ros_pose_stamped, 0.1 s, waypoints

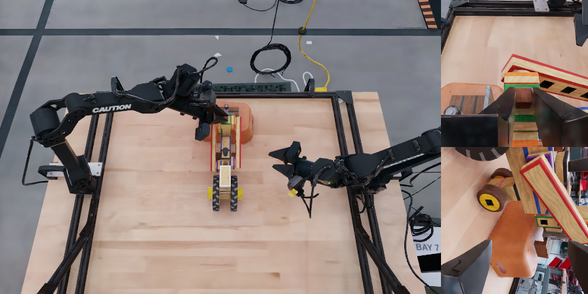R 46 -158 144, 43 81 -39, 28 29 91, 60. L 164 -3 201, -2 -82 -57, -100 1 1, 13. Camera -298 -4 1021, 41 1 -91, 0 -100 -1
right_pose: {position: {x: 0.0455, y: -0.1582, z: 0.1436}, orientation: {x: 0.246, y: 0.798, z: 0.541, w: 0.102}}
right_gripper: {position: 0.0596}
left_pose: {position: {x: 0.1643, y: -0.0026, z: 0.2010}, orientation: {x: 0.624, y: -0.629, z: 0.322, w: 0.334}}
left_gripper: {position: 0.0130}

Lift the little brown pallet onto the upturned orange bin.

right_pose: {position: {x: 0.0451, y: -0.1581, z: 0.1436}, orientation: {x: 0.246, y: 0.799, z: 0.538, w: 0.103}}
right_gripper: {position: 0.0600}
left_pose: {position: {x: 0.1641, y: -0.0033, z: 0.1948}, orientation: {x: 0.619, y: -0.634, z: 0.322, w: 0.332}}
left_gripper: {position: 0.0000}
